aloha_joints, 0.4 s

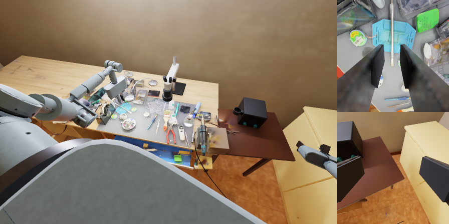R joints 115 -77 -88 -80 16 52 -7, 653 -399 224, 80 1 -61, 2 -100 2, 88. L joints -110 -58 95 -65 -32 86 -78, 455 729 108, -1 1 -100, 100 -4 -1, 24. Base. Head 32 52. Camera 18 34 911, 52 33 -79, 53 -85 0
[-1.913, -1.005, 1.651, -1.139, -0.553, 1.509, -1.363, 0.27, 1.999, -1.344, -1.541, -1.392, 0.279, 0.913, -0.124, 1.00, 0.000, 0.000, 0.000, 0.560, 0.906]

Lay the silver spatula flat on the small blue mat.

[-1.913, -1.003, 1.650, -1.143, -0.554, 1.511, -1.363, 0.27, 1.999, -1.344, -1.541, -1.392, 0.279, 0.913, -0.124, 1.00, 0.000, 0.000, 0.000, 0.558, 0.906]
